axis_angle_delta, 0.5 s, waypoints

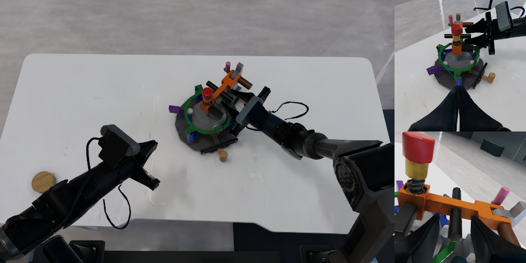R 417 -69 121, 67 70 -24, 74 -61 30, 34. L 231 116 237, 67 -52 -53, -61 -79 0, 0. Camera 2 1 852, 40 2 -92, 2 -100 -1

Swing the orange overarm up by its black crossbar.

right position: 0.1 -0.2 -0.4; rotation: -0.15 0.89 -0.43 1.4; gripper: 3.5
left rotation: 0.35 -0.69 0.63 0.1
